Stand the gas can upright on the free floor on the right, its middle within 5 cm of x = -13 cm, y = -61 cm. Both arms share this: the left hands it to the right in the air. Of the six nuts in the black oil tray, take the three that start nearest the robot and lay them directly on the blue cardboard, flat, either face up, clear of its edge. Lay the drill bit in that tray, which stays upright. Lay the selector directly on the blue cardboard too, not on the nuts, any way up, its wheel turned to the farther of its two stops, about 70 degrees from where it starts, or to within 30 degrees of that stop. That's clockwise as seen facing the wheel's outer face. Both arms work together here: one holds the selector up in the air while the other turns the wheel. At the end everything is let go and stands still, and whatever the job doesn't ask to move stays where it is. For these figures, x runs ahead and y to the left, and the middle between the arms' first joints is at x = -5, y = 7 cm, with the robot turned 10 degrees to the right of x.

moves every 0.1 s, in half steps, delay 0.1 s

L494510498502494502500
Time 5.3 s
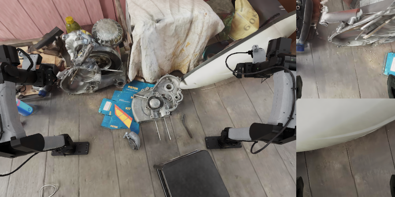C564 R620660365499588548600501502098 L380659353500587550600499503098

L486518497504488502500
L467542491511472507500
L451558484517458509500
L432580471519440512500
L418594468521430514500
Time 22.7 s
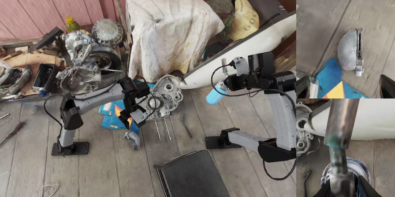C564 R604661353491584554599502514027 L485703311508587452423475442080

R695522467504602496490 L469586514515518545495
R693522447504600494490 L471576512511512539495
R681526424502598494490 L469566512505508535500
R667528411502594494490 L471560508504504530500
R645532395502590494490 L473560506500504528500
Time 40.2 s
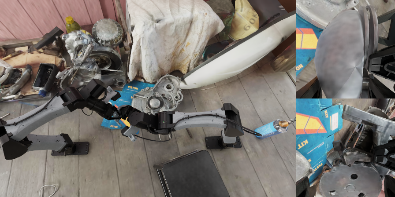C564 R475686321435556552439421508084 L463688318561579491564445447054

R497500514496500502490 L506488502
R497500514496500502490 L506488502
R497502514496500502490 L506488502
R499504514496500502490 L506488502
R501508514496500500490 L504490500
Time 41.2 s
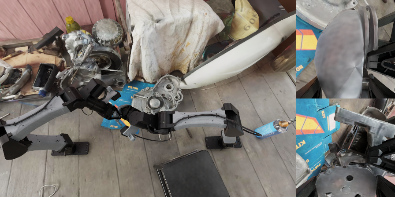C564 R474685321435555552440420508066 L463687319561579491564445446054

R503512514475518516500 L504492500
R503512512466526523500 L504492500
R503512512455534531500 L504492500
R503514512449540536500 L504494500
R503516512443542540500 L504494498
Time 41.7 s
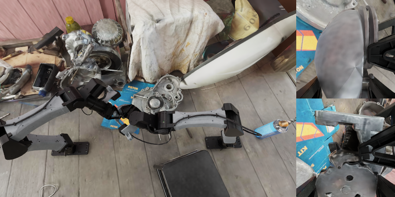C564 R474684322435554553454416529067 L463687319561579492563445446054

R503518510441544541500 L504496498
R505520510441544541500 L504496498
R505520510441544539500 L504496498
R507522511443542538500 L504498498
R507524509445538534500 L504498496
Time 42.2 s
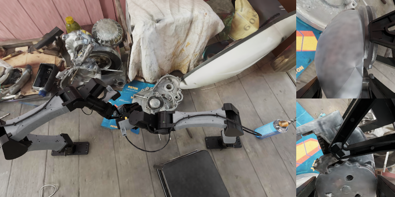C564 R474683323435553554488422561067 L463686319562578492563445446054

R507526509454530526500 L502498496
R508526507462522519500 L502498496
R508526507473514510500 L502498498
R508528507482508505500 L502498498
R506528506486502501519 L502498498
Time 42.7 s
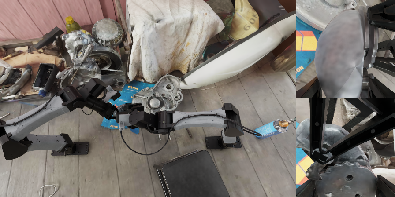C564 R474682323435552555507432573067 L463686319562578492563445446054

R506528506486502499519 L502498496
R508528507488502499511 L500502496
R507526509490502497500 L496512496
R507526509492502497500 L496514498
R507524509492502497500 L496514498
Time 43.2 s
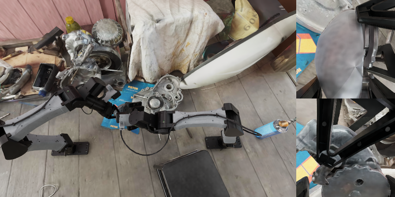C564 R474683323434553553508434575085 L464684319563577492561444445054

R516520501492502495500 L496514498
R525516494494502496500 L496514498
R540502481494502496500 L496514498
R552488474494502498500 L496514498
R559474463 L496514498
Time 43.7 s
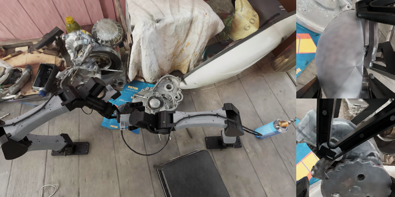C564 R478684322437556555506434575085 L464684319564577491561443444053

R558462456494500504500 L494514500500496506490
R541456463495498508500 L494514502500496506490
R524452476497500510500 L492514501498496506490
R518466495497502508500 L494514500498496506490
R516474503497504508500 L494514498498496506490
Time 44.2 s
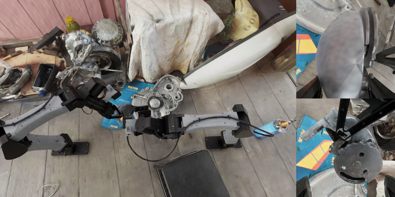C564 R483679316437557553504434575085 L464684319564577492561444444053

R512472503497504510500 L494514498498496506490
R512472503497504510500 L494512500498496506490
R512472503497502508500 L494512500496498504490
R512472501497502508500 L494512498496498504490
R512472501497502508500 L494512496496498504490
R510472501497502510500 L494512496496498504490
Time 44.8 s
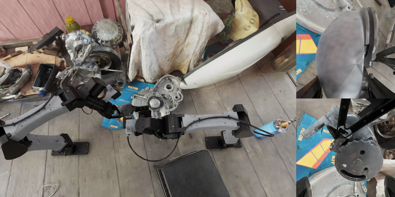C564 R483680316437557553504434575085 L464684319563577492561444444053

R510472501497502510500 L494512496496498504490
R510472501497502510500 L494512496496498504490
R512472503497502510500 L494512496496498504490
R510472501497502510500 L494512496
R510472501497502510500 L494512496
R510472503497502510500 L496510498
R510472501497502510500 L496506498
R512472501497502510500
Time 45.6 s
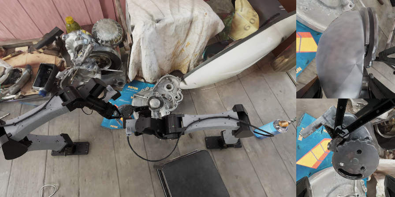C564 R483680316437557553504434575085 L464686319563578492562444445053

R510472501497502510500
R510472503497502510500
R510472501497502510500
R516468497497502510500 L496512500500504504490
R521464494497502510500 L494524502502506506490
R537452491495504510500 L487540507504510506490
R551442490493506510500 L483556513505514508490
R572430506487510513500 L476574524509518511490
R587424519483514515500 L474588530513524513490
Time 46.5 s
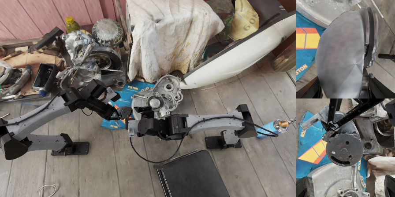C564 R487676314438558553503435576085 L461692320559580490563447443053

R601430540475518516500 L467600532515528515490
R610444553469520518500 L463606531517530515490
R615464565465522515500 L463602531517530513490
R616476561463522515500 L466598527517528513490
R614486551459522517500 L470584520513526513490
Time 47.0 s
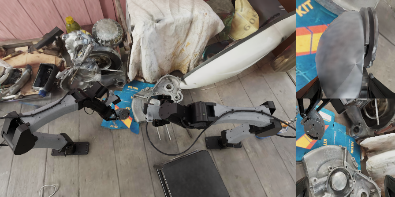C564 R510662324441561552518447583085 L454712326551586490558458431053

R617492545456522519500 L475576514511522511490
R612496535458522519500 L483562511507516509490
R606500524458520521500 L488554505504512506490
R593504513462516519500 L490546501500508504490
R584510507465516517500 L492540499500506504490
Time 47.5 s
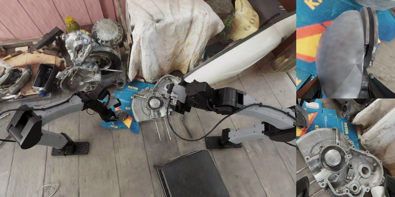C564 R533659334443566549537468587085 L451723329547588491553464424053

R566512497469512516500 L492532497
R555514494471510514500 L494524498
R539514491477506512500 L494520498
R529514490481504511500 L494518498
R519516489485502507500 L494518496496502504522
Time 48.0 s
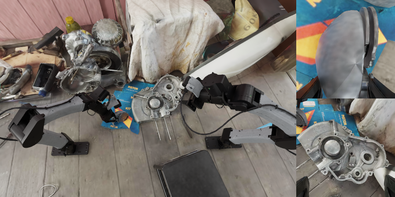C564 R543658335441568545545481587085 L451725329547588491553464423053

R515516493490502503500 L494518496496502504522
R511516493492502503500 L494518496496502504518
R512516495492502501500 L490520495495502508500
R512514495492502501500 L488520495495502508500
R510512495494502504500 L490520497495500508500
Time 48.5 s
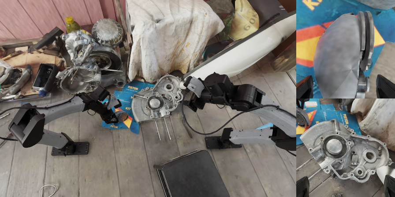C564 R543659335441568544545483587085 L452725329548587491551463422073

R510510497494502504500 L486510497495500508500
R510510497494502504500 L482502499496500506500
R510510497494502504500 L472478502498500506500
R510510497494502504500 L469454510
R510510497494502504500 L470428520506496500500
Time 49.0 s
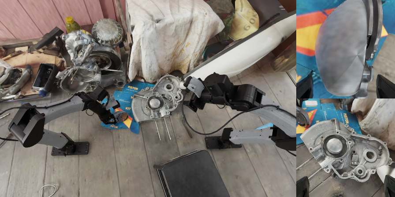C564 R543659335441568543546483587085 L448725327545588487554462425073

R506508496496502504500 L474414530510492495500
R502504498 L470418530508482497500
L468426530506476498500
L470440526506472500500
L472450522504468500500
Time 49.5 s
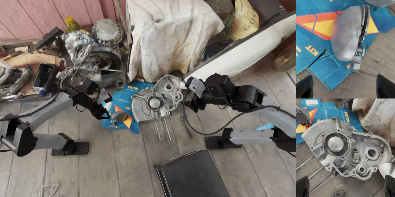C564 R545660334441569542546486587085 L441709331548588494561462430073

L477464518502472502500
L481472517502476504500
L487484515502484506500
L489488511502490506500
L489492511502492506500
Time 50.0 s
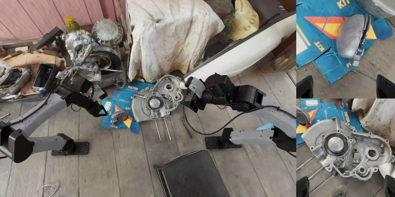C564 R544660335441569542547486587085 L439705332549587500568462437073

L491492511502494506500
L491492511502494506500
L491492511504494506500
L491494511504494506500
L491494511504494506500
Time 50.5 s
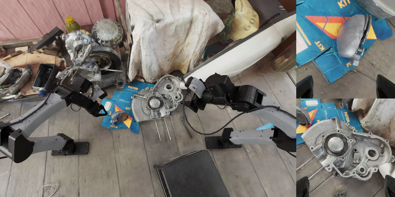C564 R544660335441568543547486587085 L438705332549587500569462438073

L491494511504496506500
L493494510502496506500
L493494510504496504500
L493494510504496504500
L493494510502496504500
L493494510502496506500
L493494510502496506500
L479490510505494508500
L463486509507492513500
L423474512512482523484
L393466514517476533484
L356456521523468542476
L332452523524464550483
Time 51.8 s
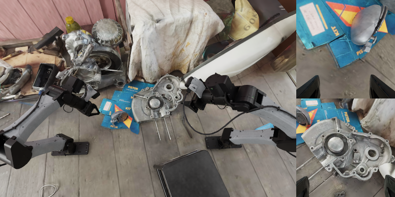C564 R544660335441568543547486587085 L426702330540591506578469446053

L315460528520464550481
L309466531516468549489
L307478537511474543489
L310484539505480537494
L316494546498488524500
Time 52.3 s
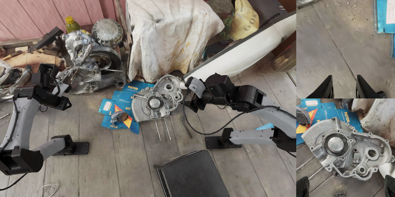C564 R544660335441568543547486587085 L391694336513596525596494473027

L323500552497492516500
L329504557495492514500
L337508559493492511500
L352512573491490511500
L363518582489486513500
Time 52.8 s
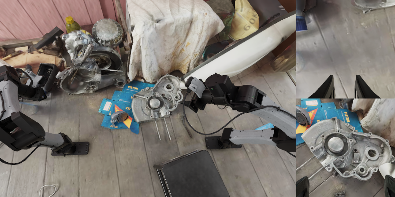C564 R544660335441568543547486587085 L352695350502597524599501489025

L386528597485486515500
L401532607481484517500
L417540612478482518500
L433546613477482518500
L444550596477484518500
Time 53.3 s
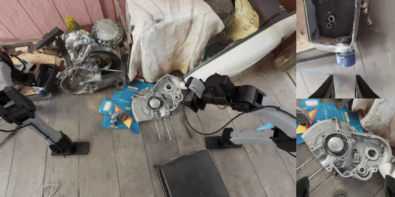C564 R544660335441568543547486587085 L333701374493598517600508495025

L447554582478484518500
L458558553481486515500
L465560535481488513500
L475558518483490509500
L479554512485494507500
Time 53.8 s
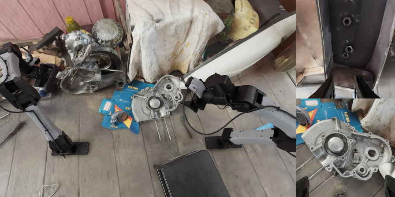C564 R544660335441568543547486587085 L327710387488599509599512499025

L486544501486496503500
L492536493488498501500
L495526490490498501500
L497522492490498501500
L499522492490500501500
